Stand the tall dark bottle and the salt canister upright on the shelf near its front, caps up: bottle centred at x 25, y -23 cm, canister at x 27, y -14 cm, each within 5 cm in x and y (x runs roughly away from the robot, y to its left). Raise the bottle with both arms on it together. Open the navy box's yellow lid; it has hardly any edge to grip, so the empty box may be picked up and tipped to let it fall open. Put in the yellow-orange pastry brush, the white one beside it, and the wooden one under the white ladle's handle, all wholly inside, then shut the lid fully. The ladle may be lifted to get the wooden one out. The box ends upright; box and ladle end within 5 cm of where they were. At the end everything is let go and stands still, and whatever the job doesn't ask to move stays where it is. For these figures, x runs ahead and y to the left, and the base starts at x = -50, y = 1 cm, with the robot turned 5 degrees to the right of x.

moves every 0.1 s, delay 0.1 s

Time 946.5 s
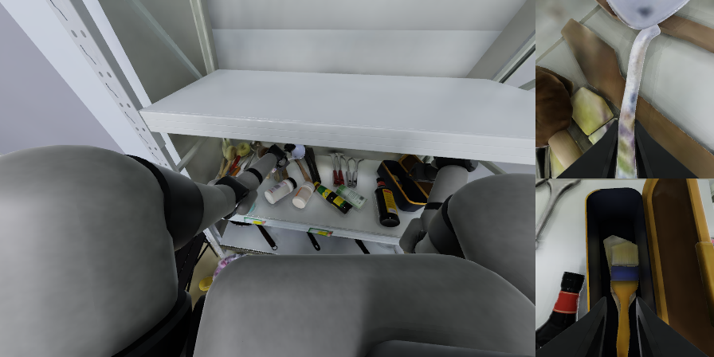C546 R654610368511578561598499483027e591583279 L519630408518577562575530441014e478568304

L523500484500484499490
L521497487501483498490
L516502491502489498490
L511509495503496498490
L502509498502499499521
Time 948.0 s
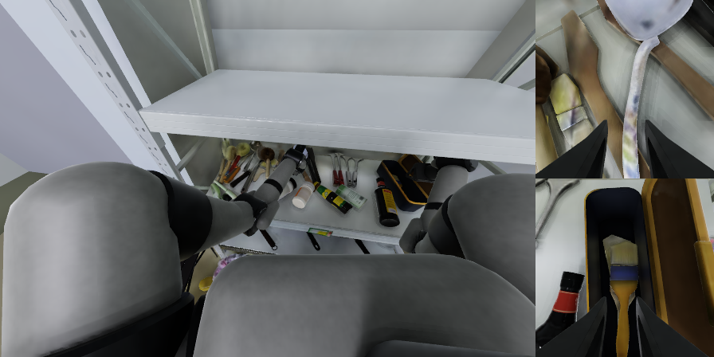C546 R654610368511578561598499483027e591583279 L527624401506575566587528460034e487576299

L493478494e496510493
L495495499e502506495
L500509497
L498504499
L497502500
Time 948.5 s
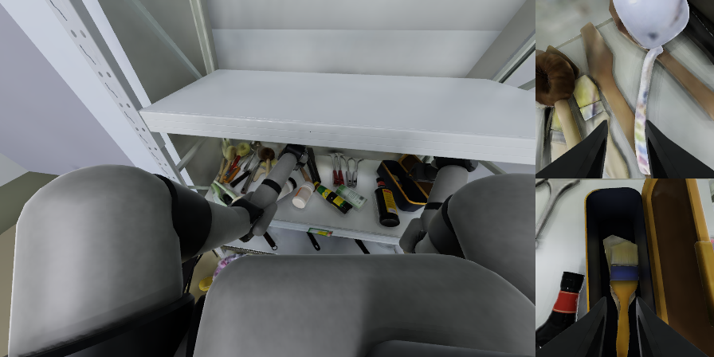C546 R654610368511578561598499483027e591583279 L526618399505574567586530460034e485578297

L497502500
L498502500
L498502500
hold
hold
R486500502500500500515 L496495497503498496500
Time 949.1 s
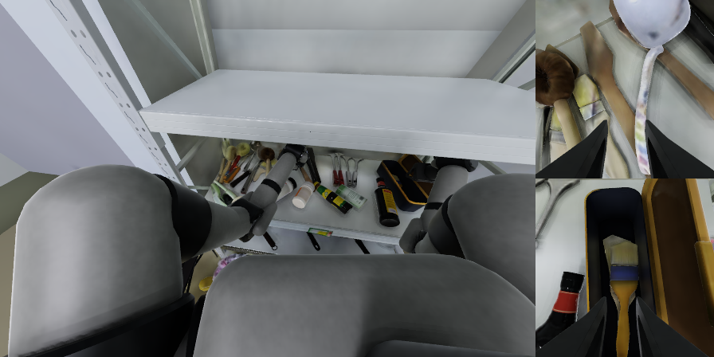C546 R654610368511578561598499483027e590584278 L525618399506574567587529460034e485580296

R473500504500499500515 L493489494506497493500
R465500505500498499509 L490487492507495492500
R461505506 L489488491507495492500
R461505504499498500500 L491486491508495491500e505524474
R478503502 L493491495505496495500e510516481
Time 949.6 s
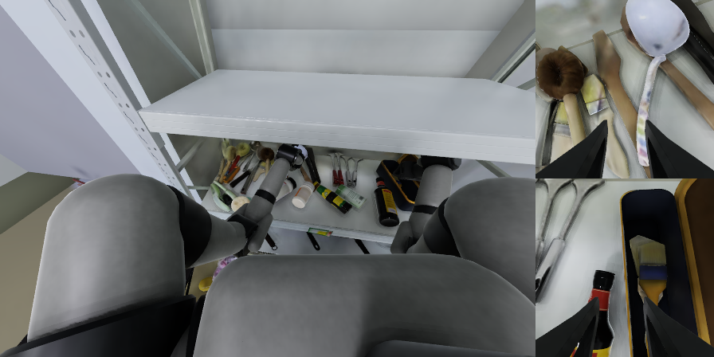C545 R641614371509578562599500485040e587592278 L522617397510566574592522468034e483592290

R479501502 L496493494504497494500
R471501503499499499500 L496486493507496492500
R460501506 L491481493509495491500
R462503505499498500500 L489487491508495492500
R465502504 L488486491508494492500e512513475
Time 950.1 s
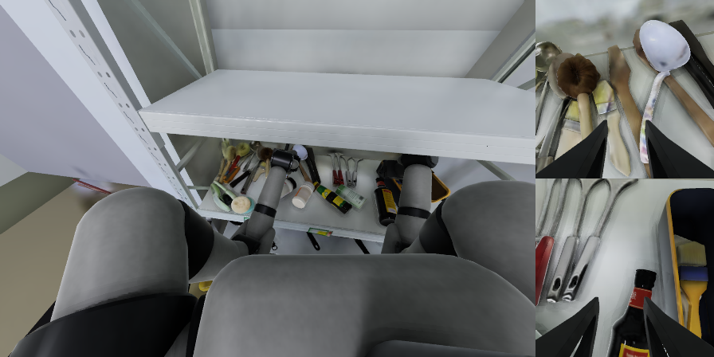C546 R624610372507579561599500488040e582591276 L518605393513555583596512476034e485595279

R464501504500499499500 L488484491508494491500e516512474
R478500502 L496491494504497493500
R478501502499499499500 L489491492504498494500
R472502503 L479487489506497494500
R476500504e486504503 L483491492505497496500e497507485
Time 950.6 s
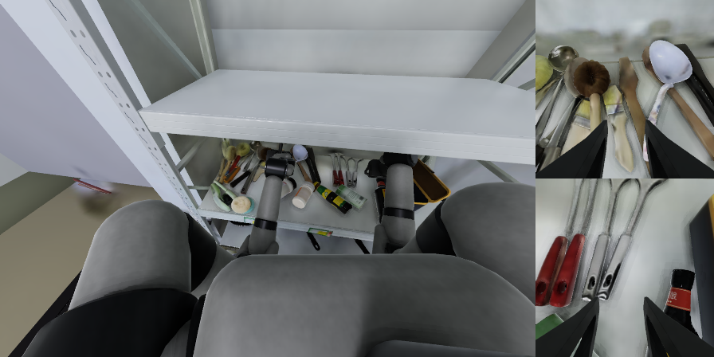C546 R610610374507580560599499490040e577594276 L511598389513544589599503484034e488599270

R476500503500499500500 L484496490503498496500e499507484
R484500501 L491496493503499497500
R475500503500498501500 L479495492502498499500
R471501503 L473499488
R462500505500498500500 L463499485
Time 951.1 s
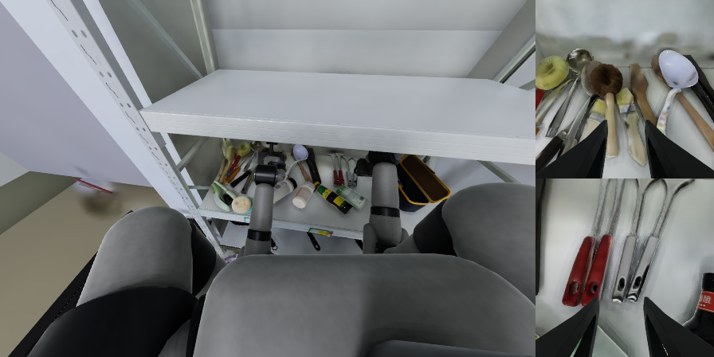C546 R598611375505580560600500492040e571595278 L501596384512540591599500487034e485603264

R477500503 L480501490
R476500502 L481501489
R469500503500499500500 L475499487
R456502506500497502500 L464500485
R474501503 L481502490
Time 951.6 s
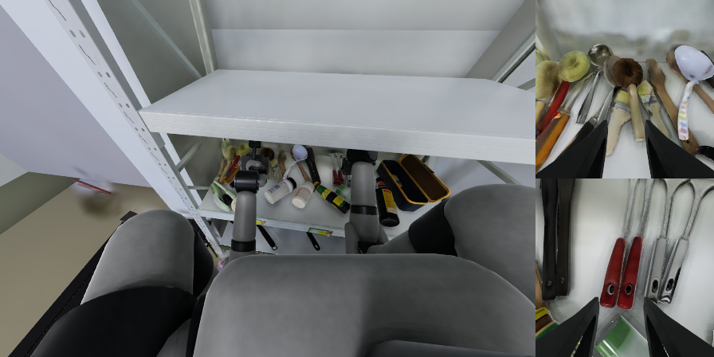C546 R584610378505580560600498494040e561596279 L487597378512540591599500487034e479605258

R477502502499499501500 L482501490
R470503503 L475499487
R458503505499498501500 L464499484
R474502503 L481501489
R478502502499499500500 L482500490
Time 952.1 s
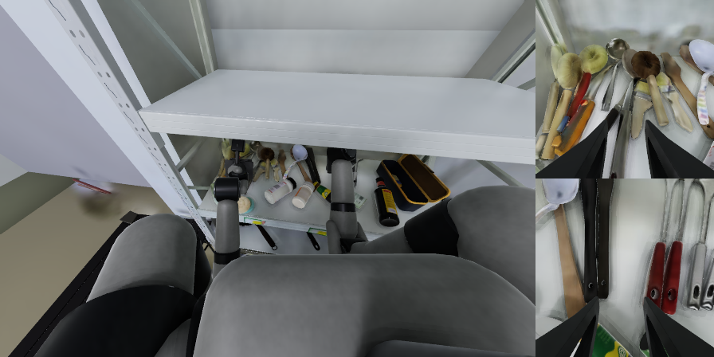C546 R568610380501580560600500498040e550595281 L473597372510541591599501488034e468605252

R472503503 L476499488
R463502504499498500500e463495501 L458497486501498504500
R475501502e469496500 L478494492502500503500
R473501503 L494498497
R469502504500499500500 L501498500
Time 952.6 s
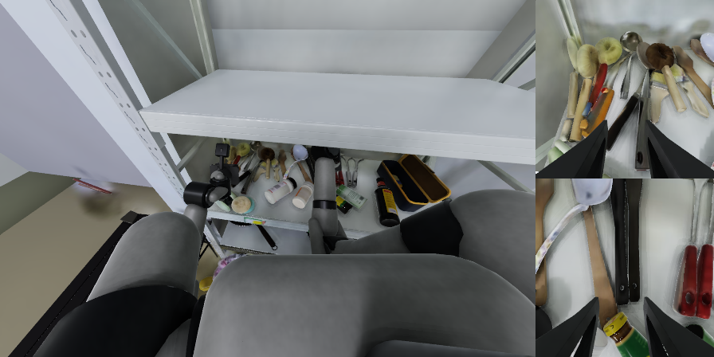C546 R557611381501581559600500498040e538593282 L464598367512541590599499487034e447601247

R460502505499498500500 L501497500
R476501503 L501497500
R476501503500499501500e476492498 L501498500
R470500504500498500500e472490498
R459502504
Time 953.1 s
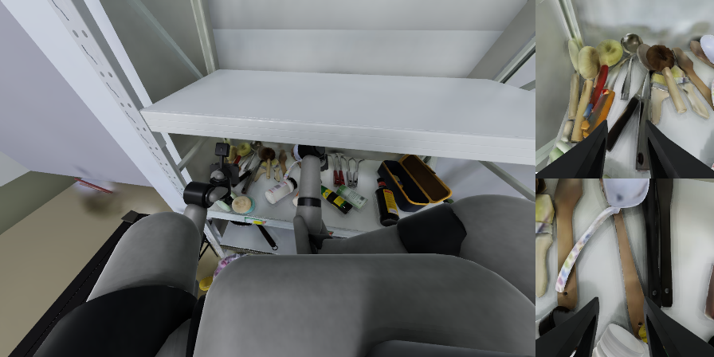C546 R543612383499581558600500501040e527590281 L464597368512540591599500487034e447601247

R462500506
R463501505500499501500
R461501505499497501500e488491501
R476500503e499497502
R478501503
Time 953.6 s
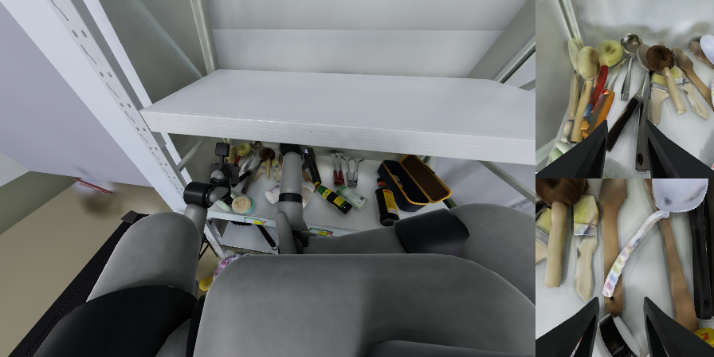C546 R525614385496582557600501505040e518584281 L464597368512540591599500487034e447601247

R473499506499499499500
R459501507498497501500
R476501504
R489506503495500499500
R492513503490500499500
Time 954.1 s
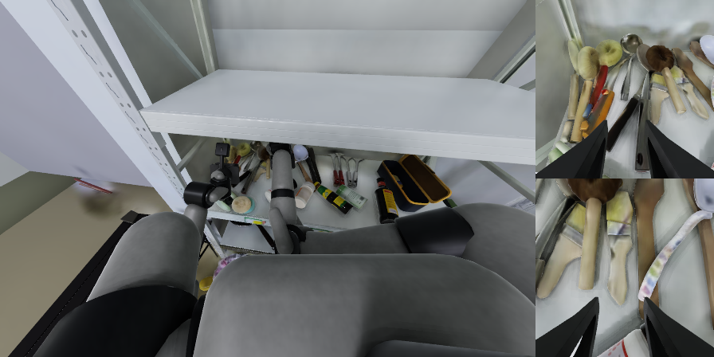C546 R513615387496584554600500507040e516581284 L464597368512540591599499487034e447601247

R490515503489500499500
R493505504494500499500
R497502504496500498500
R501507501495500499500
R501508500494500499500
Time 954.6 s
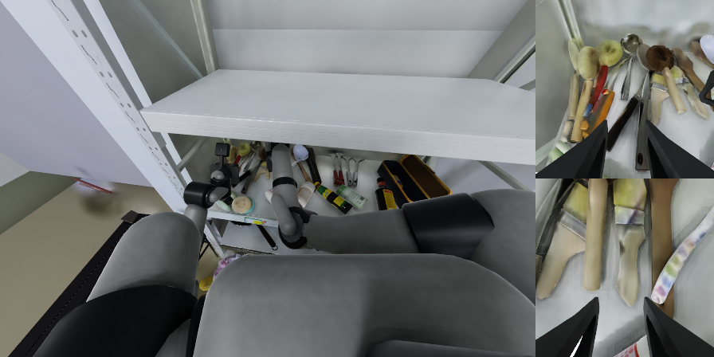C546 R510622387497591541600500507040e518575291 L464597368512540591599499487034e447601247

R501505501495500499500
R501503502496500499500
R501503502497500499500
R500504502497500499500
R500502502497500499500
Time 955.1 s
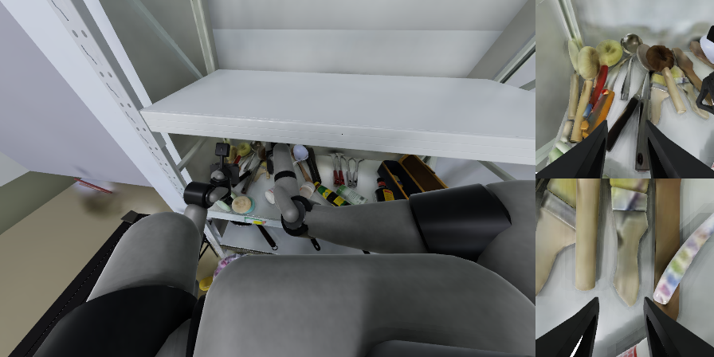C546 R510627387498595532600500507040e520572295 L464597368512540591599499487034e447601247

R501499503
R500495504
R500497502
hold
hold
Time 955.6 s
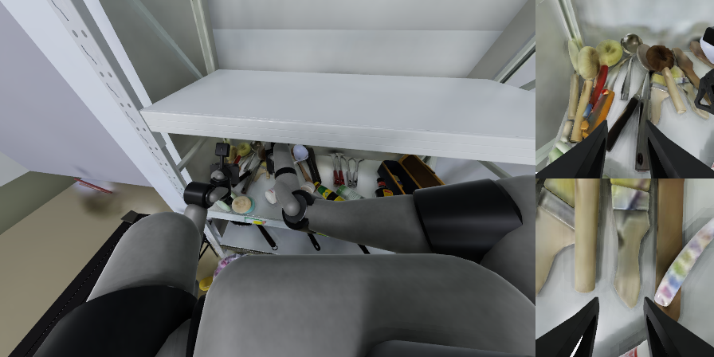C546 R510627387498595531600499507040e520570297 L464597368512540591599499487034e447601247

hold
R502500502501501501500
R505502503
R506503503500502500500
R505505502
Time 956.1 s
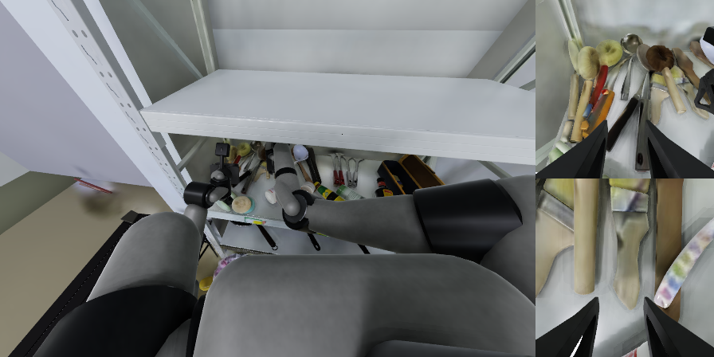C546 R511627388498595532600500506040e521570297 L464597368512540591599499487034e447601247

R500505501
R498503501e506503501
R500504501e507504501
R505506501
R503507500
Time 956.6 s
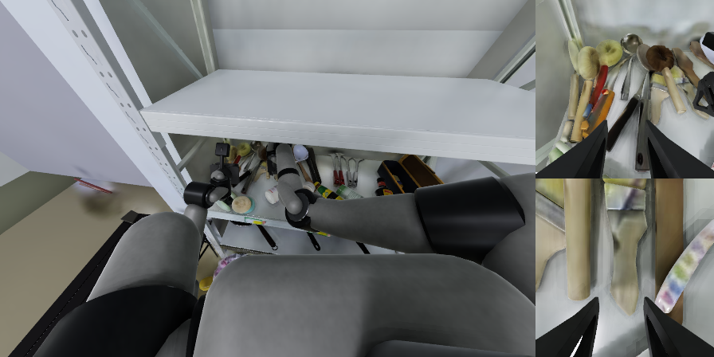C546 R511630388498595531600501505040e522570298 L464597368512540591599499487034e447601247

R500506500
R501507500
R502509499
R502507500
R502504501
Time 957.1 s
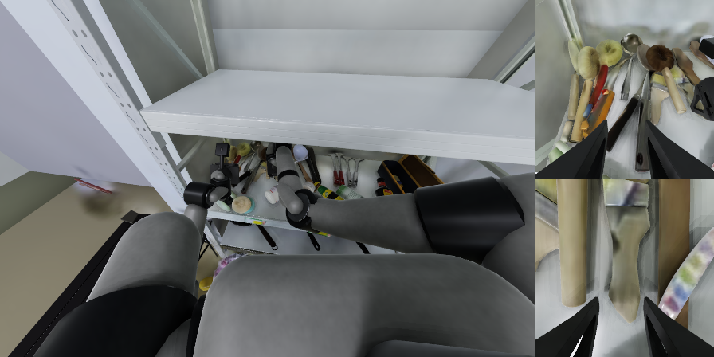C546 R511633388498595532600500505040e523570298 L464597368512540591599499487034e447601247

R502504501
R502505500
R502506500
R502506500
R502506499e506503501
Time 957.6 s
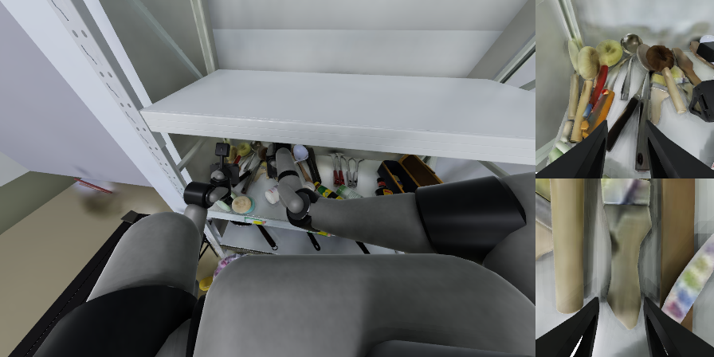C546 R511635388498595531600500506040e523570298 L464597368512540591599499487034e447601247

R502504501e506503501
R504507500
R500500500500500500500
R500500500
hold
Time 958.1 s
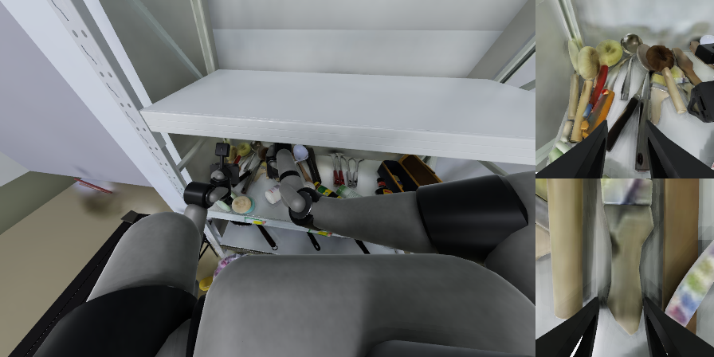C546 R510636389498595532600501505040e524570299 L464597368512540591599499487034e447601247

hold
R501501499500500500495
R501500499500500500495
R501501499500500500492
hold
R500501499499500500494
hold
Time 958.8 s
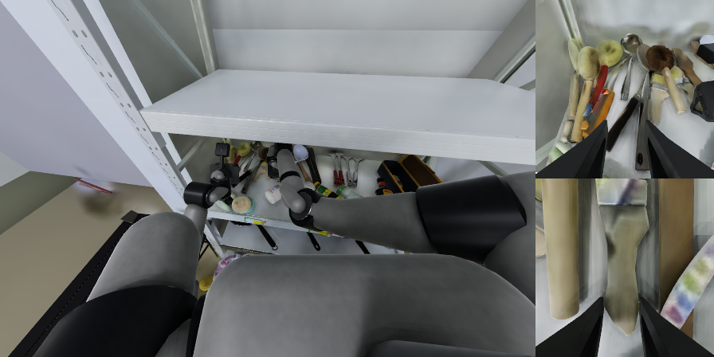C546 R511636389498595532600500505031e524570299 L464597368512540591599499487034e447601247

R498498500500499500493
R498499500500500500493
R501499497500500500469
R500497496500500500470
R500497492500501500470
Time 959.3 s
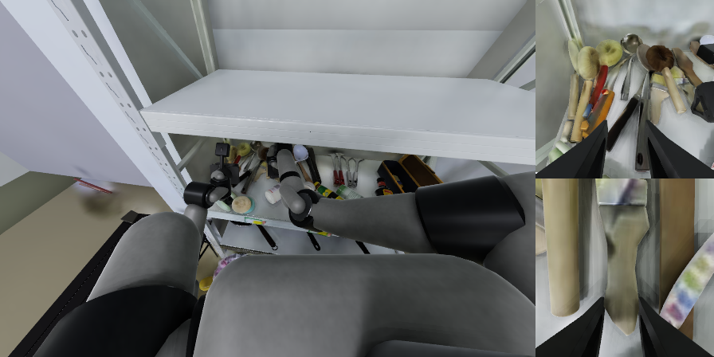C546 R511636388498595532600500505030e524572298 L464597368512540591599499487034e447601247

R501496491500503500490
R501491490500503500490
R501486490500504500490
R500473493
R500463496
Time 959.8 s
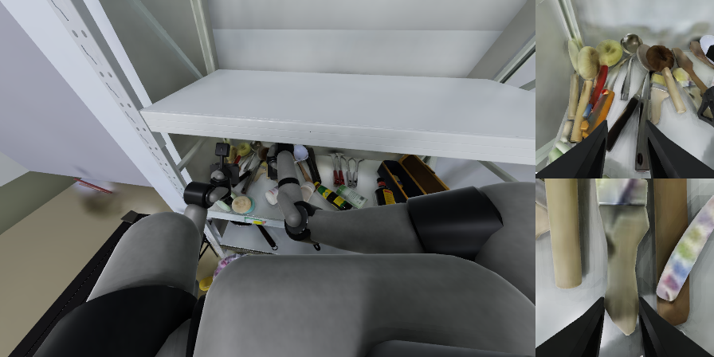C546 R511631382498595530600502500030e521576293 L464597368512540591599499487034e447601247

R501472500
R502488503
R503497502
R503498501
R503498501
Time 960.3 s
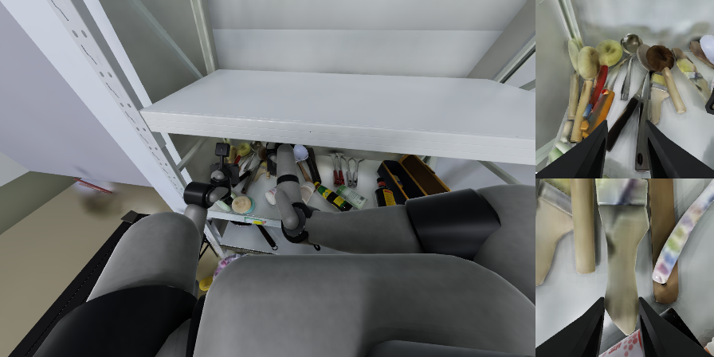C546 R511624382498595531600502500030e520575293 L464597368512540591599499487034e447601247

R503498501
R502499501
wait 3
R503493500505500499490
R506487499510499499490
R511482497515500500490
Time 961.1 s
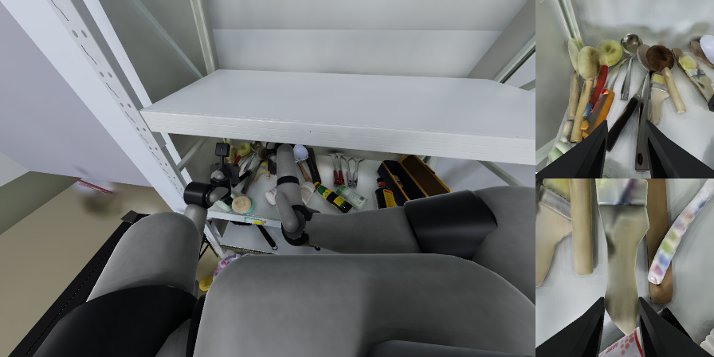C546 R512619383501592539600499500030e521579289 L464597368512540591599499487034e447601247

R513484493517500501490
R518483491518499501490
R523482491518499501490
R531490490511500500490e519522478
R531498490504499500490e519515487
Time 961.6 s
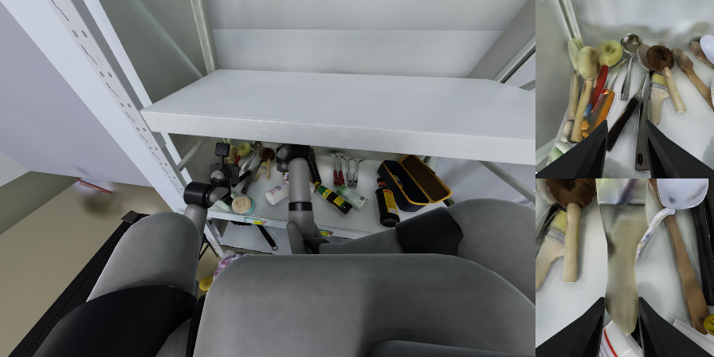C546 R524609380501577564600499499030e529592278 L464597368512540591599499487034e447601247

R534500490502500500490
R522499494
R525501494
R527501493
R538498492500501501490
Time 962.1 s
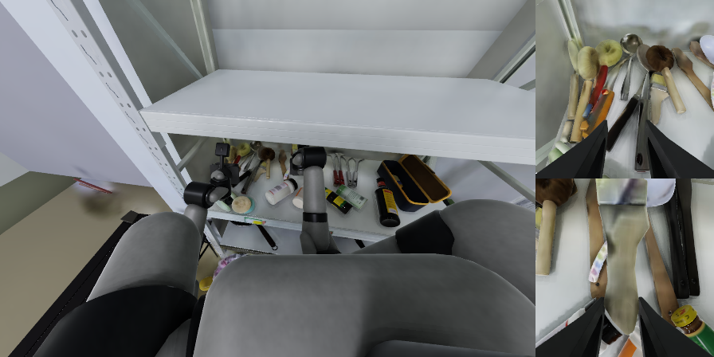C546 R538610376501576565600499499030e537598274 L464597368512540591599499487034e447601247

R523497496
R520497497
R526498495
R539496492501501500490
R523495494
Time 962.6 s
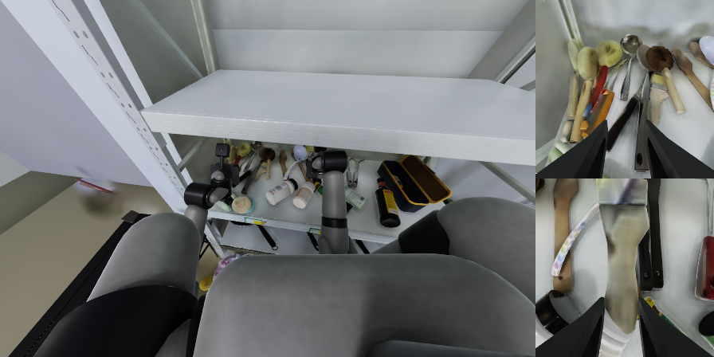C546 R554610373503575566600499497030e548600272 L464597368512540591599499487034e447601246

R520495494
R526495493500500501490 L500497500
R538497491
R521497494e524496494
R520496494e527497495 L501497500
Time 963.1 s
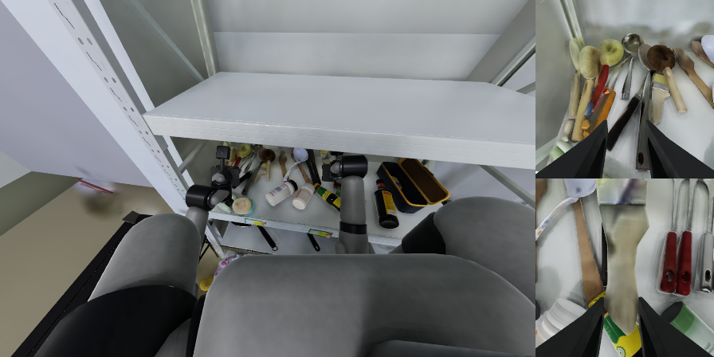C546 R568618367503576565600500496030e559607265 L465605365512540591599500487034e448607243

R530496493
R540495492500501499490
R520495495
R519495495501500501490
R526495494
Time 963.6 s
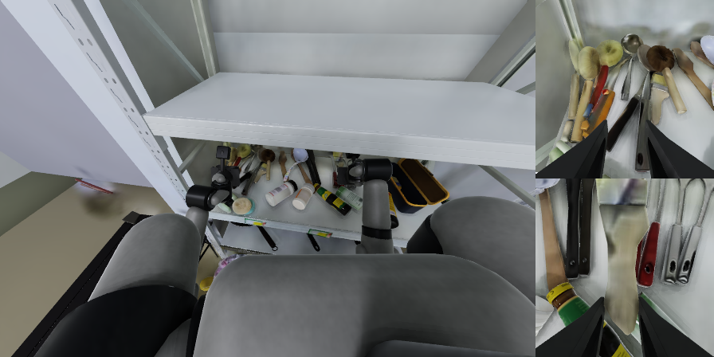C546 R581618364504576565600499495030e570607262 L466605365512540591599499487034e448607243

R538495492 L500498500
R521498494 L500497500
R520498494 L500497500
R526498493500500502490 L500497500
R538497491 L500497500
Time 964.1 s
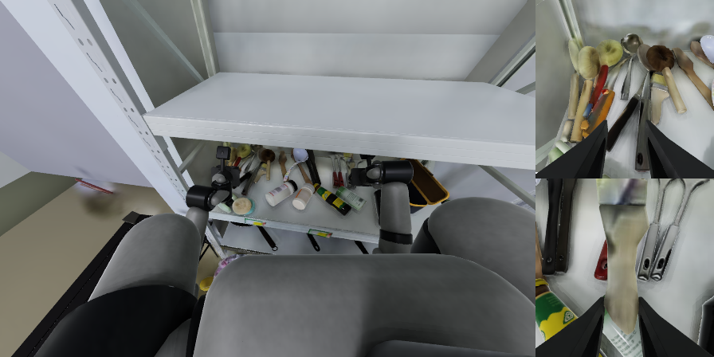C546 R597616361506575566600498493030e578605259 L465606365512540591599499487034e448607243

R520500495e519493492 L500497500
R521500494e520492491 L500497500
R530499492500500500490 L500497500
R539498490 L500497500
R520500494 L500497500
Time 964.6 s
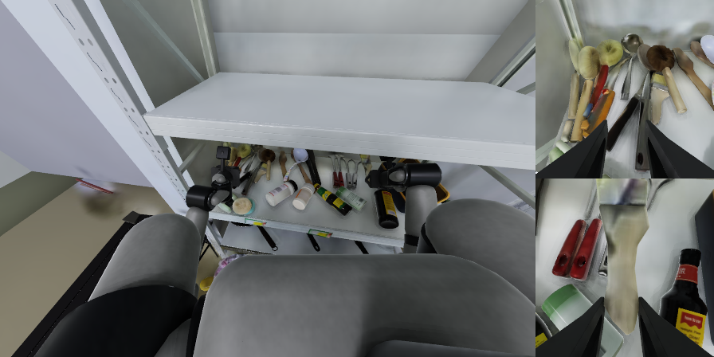C546 R611616358507575566600498492030e586603256 L466606365512540591599499487034e448607243

R520500494499500501490 L500497500
R527498494 L500497500
R538498491500501501490e522487489 L500497500
R523499494 L500497500
R523499493 L500497500
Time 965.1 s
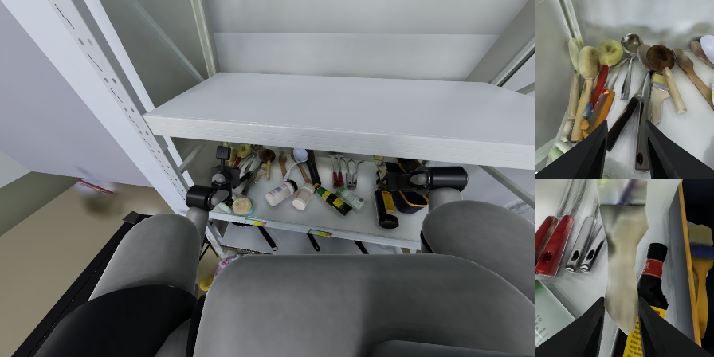C546 R625617355507575565600499491030e594599252 L466606365512540591599499487034e448607243

R529498493500500500490 L500497500
R538498490 L500497500
R522498494500500501490 L500497500
R521498494 L500497500
R526498494501500502490 L500497500
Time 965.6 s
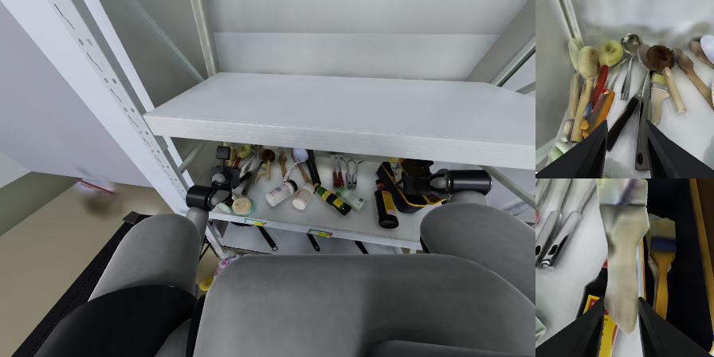C546 R638617352507575566600499490030e600595249 L466606365512540591599500487034e448607243

R538497490 L500497500
R523497494 L500497500
R518505495493500501490 L500497500
R519512496487500503490 L500497500
R515517498482500503490 L500497500
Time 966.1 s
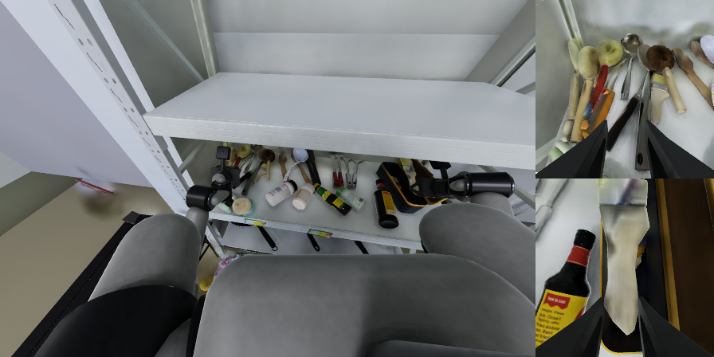C546 R653622348508581558599499487030e605588251 L466606365512540591599500487034e448607243

R505513502482499502490 L500497500
R500512504482499502490 L500497500
R502513503482500503490 L500497500
R503510503489500502490 L500497500
R503505504496500501490 L500497500
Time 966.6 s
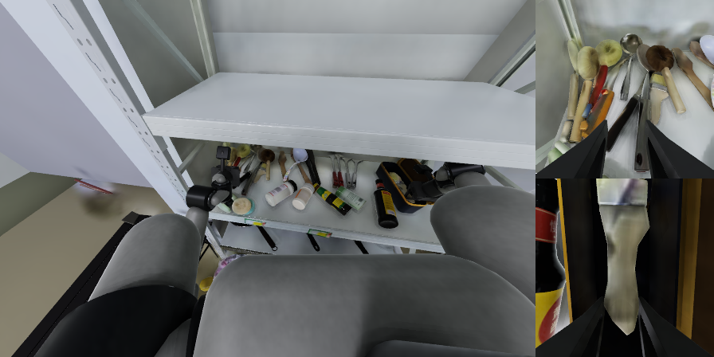C546 R653634347504595530599499489030e612576262 L465606365512540591599500487034e448607243

R501501503499500500514 L500497500
R498499502500500501512 L500497500
R496498503501499501511e503494500 L500497500
R497497502e503493500 L500497500
R499497500 L500497500
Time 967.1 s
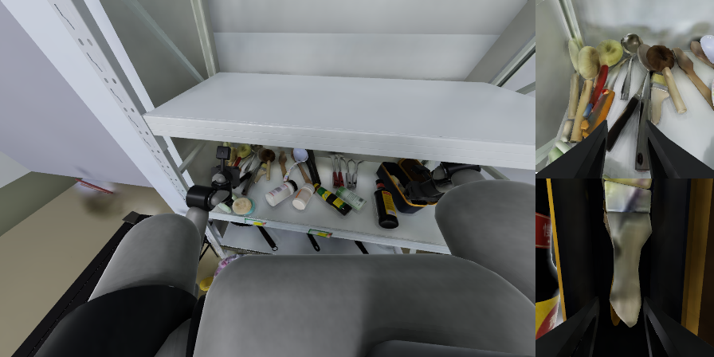C546 R654634348504595530599499489040e612574265 L466606365512540591599499487034e448607243

R501497500 L500497500
R500497501 L500497500
R500491500504501500500 L500497500
R499484501509500500500 L500497500
R499477500515500498500 L500497500
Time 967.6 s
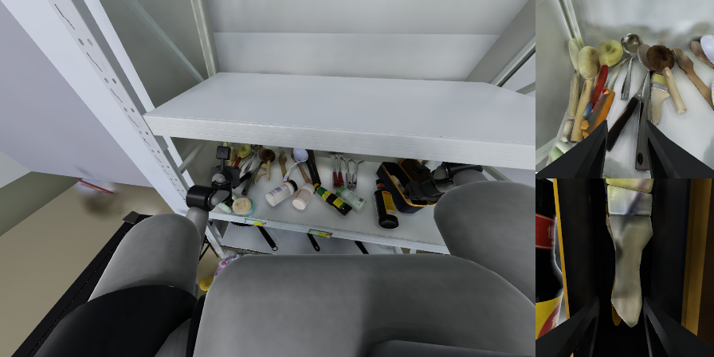C546 R654630349505593536599500489040e611576261 L466606365512540591599500487034e448607243

R498478496516500498500 L500497500
R495480495517499499500 L500497500
R494481495517499499500 L500497500
R497479492518499499500 L500497500
R499478490518499499500 L500497500
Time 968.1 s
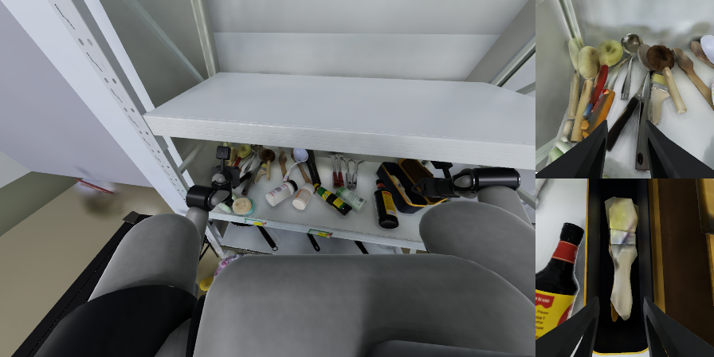C546 R655617348509577564599498489040e607587248 L466606365512540591599500487034e448607243

R501478486518499499500 L500497500
R498478485518498500500 L500497500
R500477484518498500500 L500497500
R501477485518498500500 L500497500
R499486491511499500500 L500497500
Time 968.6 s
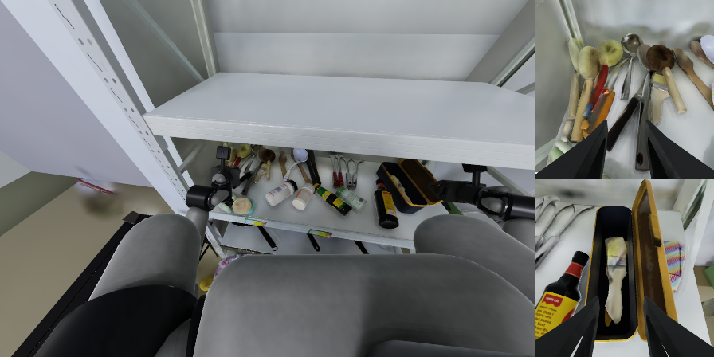C546 R658604341510552585599498489040e599595238 L466606365512540591599500487034e448607243

R496496497503499501500 L500497500
R495496501 L500497500
R496496501 L500497500
R496497501 L500497500
R496497501 L500497500
R497497501 L500497500
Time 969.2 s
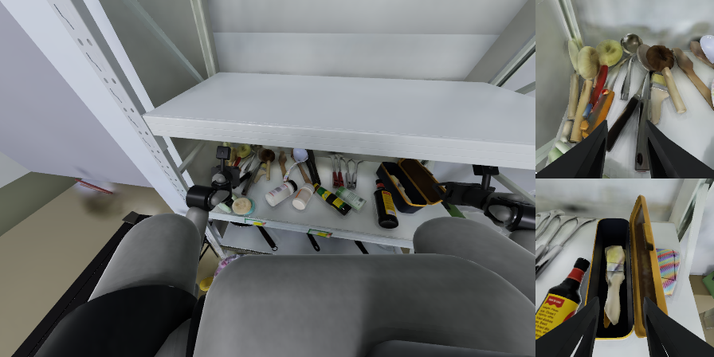C546 R658604340510550586599499489040e597597236 L466606365512540591599500487034e448607243

R498497501 L500497500
R499497500 L500497500
R500497500 L500497500
R499497500 L500497500
R500498500 L500497500
R500497500 L499498500
R500497500 L499497500
R500497500 L500497500
R500497500 L500497500
R500497500 L499497500
R500497500 L499497500
R500497500 L500497500
R500497500 L500497500
R500497500 L499497500
R500497500 L499497500
R500497500 L500498500
R500497500 L500497500
R500497500 L500497500
R512498500503500504500 L500497500
R525499499505500509500 L500497500
R536505498506502512500 L500497500
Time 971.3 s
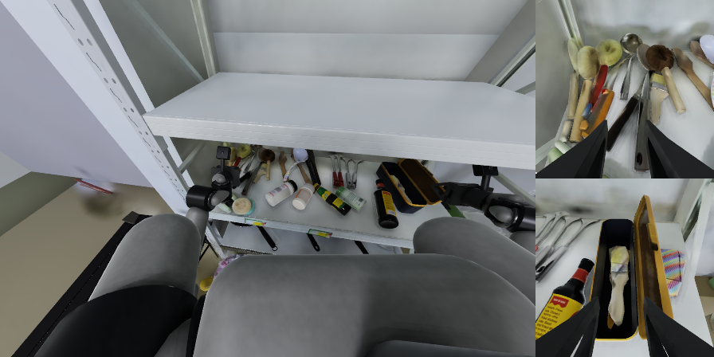C546 R661606340505548587599506491040e597597237 L466606365512540591599499487034e448607243

R536502500508501513500 L500497500
R526499502507500509500 L500497500
R508509502503500505500 L500497500
R491517505502500504500 L500497500
R487514504500500495500 L500497500
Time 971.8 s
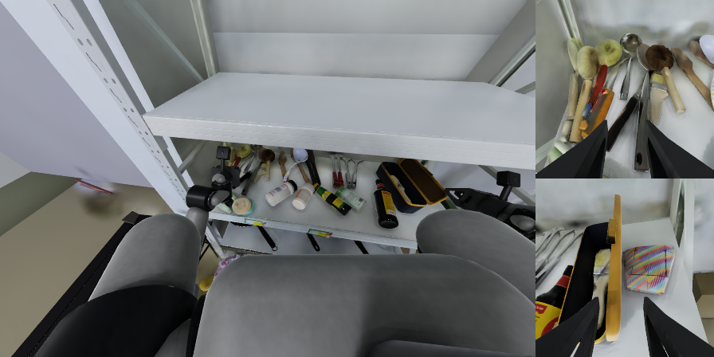C546 R671610339501542591597520490040e600594241 L466606365512540591599499487034e448607243

R488506502499500486500 L500497500
R490496501498500480500 L500497500
R490498500497501480500 L500497500
R489503499497501480500 L500497500
R489505499497501480500 L500497500
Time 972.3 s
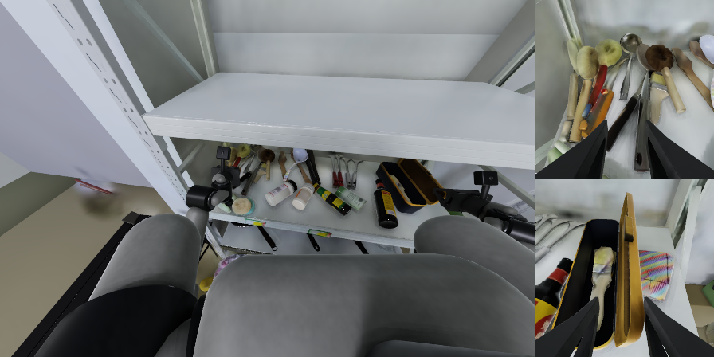C546 R664611341512541590599491491040e594599236 L466606365512540591599499487034e448607243

R490505499497501481500 L500497500
R490503499498500481500 L501497500
R490503499498500480500 L500498500
R489504499497500480500 L499497501
R490505500497501480500 L500497500
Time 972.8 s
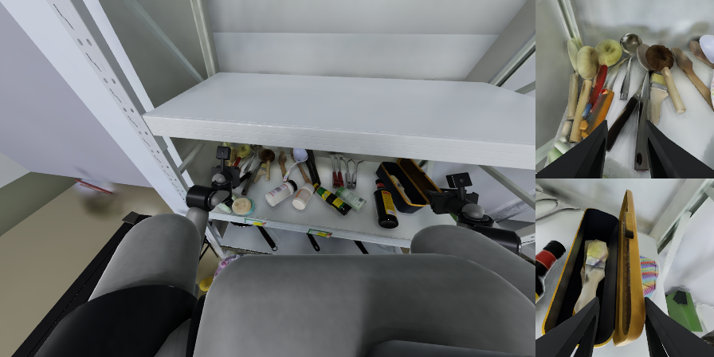C546 R658613341526538589590458491040e591601228 L466606365512540591599499487034e448607243

R491505500498501480500 L500497500
R490504500498500480500 L500497500
R490503500498500480500 L500497500
R490503501498499480500 L500497500
R489503501497499480500 L500497500
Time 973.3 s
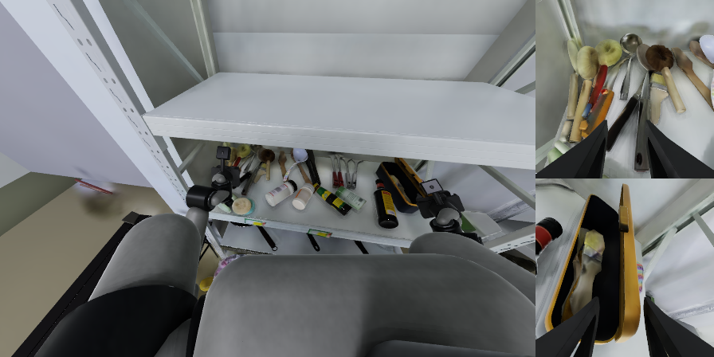C546 R654617341539529588571430492040e590601223 L466606365512540591599499487034e448607243

R479498501498499486500 L500497500
R470494503499499492500 L500497500
R470492503499499495500 L500497500
R485495500 L500497500
R490494496499499505500e489502496 L500497500
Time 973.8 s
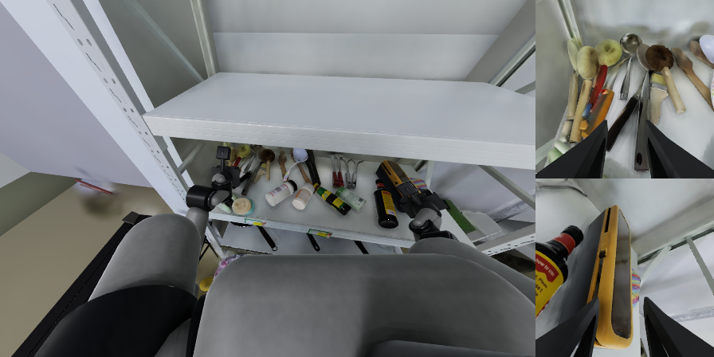C546 R642615343540526588560420496040e588601220 L466606365512540591599499487034e448607243

R489492494498498510500e487503495 L500497500
R487490494499498511500 L500497500
R495493496499499506500 L500497500
R495496496499499506500 L500497500
R496495495499499506500 L500497500
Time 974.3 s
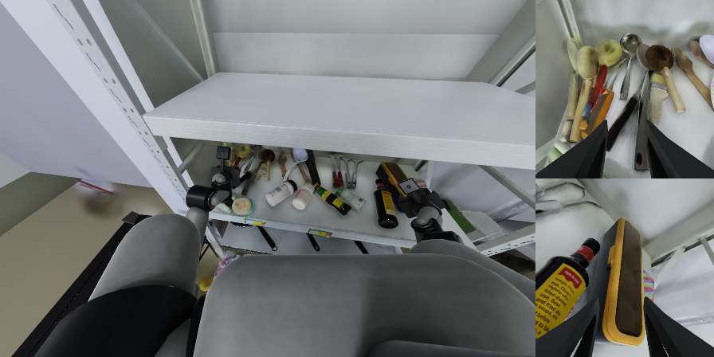C546 R637614341533534588571430500040e585602218 L466606365512540591599499487034e448607243

R495493496499499506500 L500498500
R495495497499499506500 L501497500
R495494497499499506500 L500497500
R495494496499499506500 L500497501
R498494497499500503500e492501501 L500498500
